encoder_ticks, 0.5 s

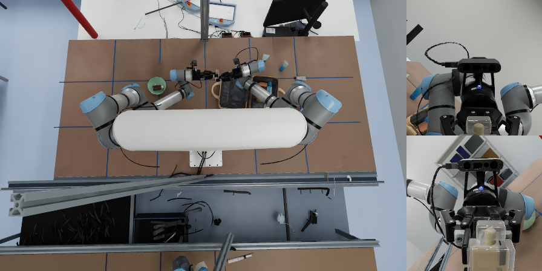R joints 49 -47 56 46 138 81, 473 -90 274, -19 96 -21, 71 -1 -70, 32. L joints -37 -147 -46 -221 -115 -73, 496 -81 296, -1 -100 -1, -71 0 70, 32. Camera -175 29 1620, 18 0 -98, -3 -100 0
2602,1514,2680,2567,3613,2972,32,1623,373,1530,-462,735,1219,32

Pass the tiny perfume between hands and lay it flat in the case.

2602,1514,2680,2567,3613,2972,0,1623,373,1530,-462,735,1219,50
